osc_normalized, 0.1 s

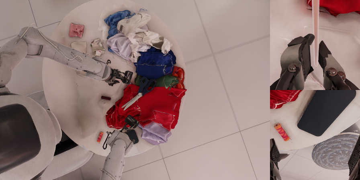R 331 -170 130, 1 0 -100, 54 -84 0, 104. L 412 132 72, 30 -24 -92, -60 -80 1, 6. Camera 440 -58 1575, 3 7 -100, 93 -36 0

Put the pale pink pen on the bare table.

[-0.008, 0.011, -0.004, 0.008, 0.005, -0.003, -0.74, -0.080, 0.013, 0.000, 0.060, 0.089, 0.032, 1.00]
